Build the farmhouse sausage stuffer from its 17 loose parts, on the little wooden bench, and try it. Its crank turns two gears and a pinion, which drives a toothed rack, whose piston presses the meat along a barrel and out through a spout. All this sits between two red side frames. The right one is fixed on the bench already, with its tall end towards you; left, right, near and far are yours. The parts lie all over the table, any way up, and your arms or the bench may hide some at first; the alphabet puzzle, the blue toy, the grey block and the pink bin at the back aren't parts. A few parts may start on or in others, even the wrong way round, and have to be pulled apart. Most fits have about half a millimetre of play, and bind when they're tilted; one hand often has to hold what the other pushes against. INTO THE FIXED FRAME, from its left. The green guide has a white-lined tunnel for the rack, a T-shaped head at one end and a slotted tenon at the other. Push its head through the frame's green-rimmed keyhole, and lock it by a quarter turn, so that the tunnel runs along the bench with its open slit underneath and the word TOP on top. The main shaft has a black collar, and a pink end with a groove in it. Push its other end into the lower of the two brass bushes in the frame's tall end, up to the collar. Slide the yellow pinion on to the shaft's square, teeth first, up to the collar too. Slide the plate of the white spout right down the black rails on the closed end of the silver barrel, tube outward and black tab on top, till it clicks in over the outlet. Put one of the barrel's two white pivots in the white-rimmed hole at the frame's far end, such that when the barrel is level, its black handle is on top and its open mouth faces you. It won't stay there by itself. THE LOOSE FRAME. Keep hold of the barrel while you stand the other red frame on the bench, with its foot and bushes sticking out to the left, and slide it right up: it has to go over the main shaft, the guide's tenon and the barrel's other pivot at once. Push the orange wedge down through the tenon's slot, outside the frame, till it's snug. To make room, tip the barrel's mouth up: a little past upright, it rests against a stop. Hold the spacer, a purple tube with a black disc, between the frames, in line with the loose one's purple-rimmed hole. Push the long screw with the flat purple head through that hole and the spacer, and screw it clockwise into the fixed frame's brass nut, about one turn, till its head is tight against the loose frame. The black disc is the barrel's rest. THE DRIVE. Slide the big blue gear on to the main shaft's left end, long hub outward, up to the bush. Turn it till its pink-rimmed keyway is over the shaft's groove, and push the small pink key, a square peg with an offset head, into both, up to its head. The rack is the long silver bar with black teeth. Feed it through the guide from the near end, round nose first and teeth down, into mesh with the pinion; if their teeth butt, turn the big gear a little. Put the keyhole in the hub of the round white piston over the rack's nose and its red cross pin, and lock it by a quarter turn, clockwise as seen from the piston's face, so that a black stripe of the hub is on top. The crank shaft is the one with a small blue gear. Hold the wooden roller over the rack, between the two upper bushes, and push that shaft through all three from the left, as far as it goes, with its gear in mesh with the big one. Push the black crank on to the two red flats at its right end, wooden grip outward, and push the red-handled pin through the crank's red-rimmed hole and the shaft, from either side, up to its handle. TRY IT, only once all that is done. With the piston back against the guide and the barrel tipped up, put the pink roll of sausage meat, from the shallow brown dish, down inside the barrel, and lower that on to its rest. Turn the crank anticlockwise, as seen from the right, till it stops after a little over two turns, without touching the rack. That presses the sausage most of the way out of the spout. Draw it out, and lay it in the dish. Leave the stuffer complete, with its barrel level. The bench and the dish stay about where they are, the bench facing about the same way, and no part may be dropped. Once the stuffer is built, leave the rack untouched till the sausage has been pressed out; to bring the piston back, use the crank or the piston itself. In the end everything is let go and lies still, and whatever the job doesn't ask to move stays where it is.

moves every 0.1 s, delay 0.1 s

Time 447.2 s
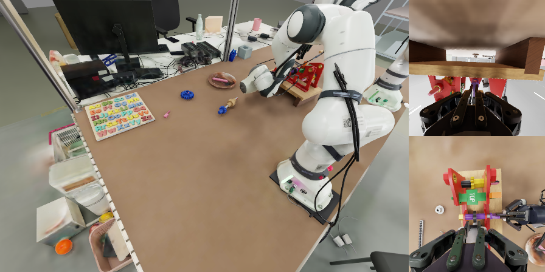C550 R667617515506600496413504450025e778515516 L648638505585501552448499585009e602540402

L504500503552501533491
L504500503554501535491
L504500503555501536491
L504501503555501536491
L504501503555501537491
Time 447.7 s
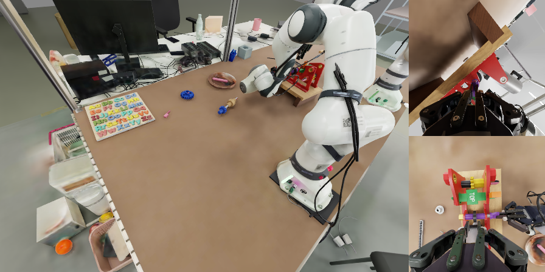C550 R667616515506600496413503450025e778515516 L648637505585500552464428559009e603540402

L504501503556500537491
L504501502556500537491
L503501502555500537491
L503502502555500537491
L502502501538500526491
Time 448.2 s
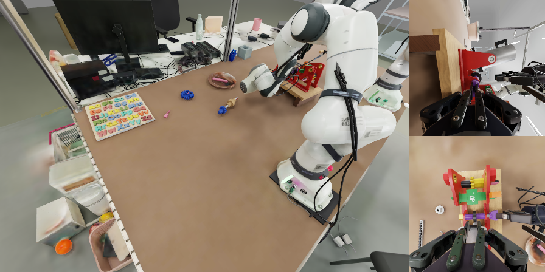C550 R667616515506600496413503450025e778515516 L648637505585499552505401490009e605540402

L502502501521500516491
L501503501508500508491
L501503501502499505491
L501503501500499503491
L501503501
